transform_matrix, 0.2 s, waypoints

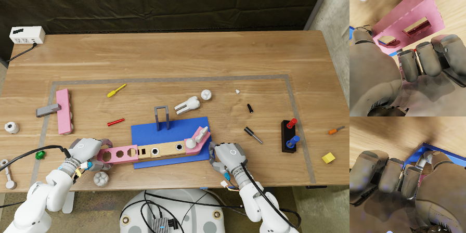R 414 -150 15, 27 29 -92, -95 21 -21, 0, tips -54 -162 219, -53 -166 221, -31 -146 129, -10 -149 126, 9 -156 117. L 413 221 55, 1 -26 -97, 100 7 -1, 52, tips -56 134 220, -57 201 221, -20 149 122, 1 151 118, 20 157 110. Camera 107 0 1036, 42 -2 -91, -6 -100 0
right matrix: -0.136 -0.953 0.271 0.414 -0.933 0.215 0.287 -0.150 -0.332 -0.214 -0.919 0.015; gripper: 0.000; thumb: -0.054 -0.162 0.219; index: -0.053 -0.166 0.221; middle: -0.031 -0.146 0.129; ring: -0.010 -0.149 0.126; little: 0.009 -0.156 0.117
left matrix: -0.071 0.997 0.014 0.413 0.964 0.072 -0.257 0.221 -0.257 -0.005 -0.966 0.055; gripper: 0.052; thumb: -0.056 0.134 0.220; index: -0.057 0.201 0.221; middle: -0.020 0.149 0.122; ring: 0.001 0.151 0.118; little: 0.020 0.157 0.110

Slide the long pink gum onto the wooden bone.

right matrix: -0.147 -0.957 0.251 0.409 -0.935 0.217 0.281 -0.152 -0.323 -0.193 -0.926 0.006
left matrix: -0.071 0.997 0.018 0.413 0.964 0.073 -0.256 0.217 -0.257 -0.001 -0.966 0.056; gripper: 0.007; index: -0.057 0.200 0.221
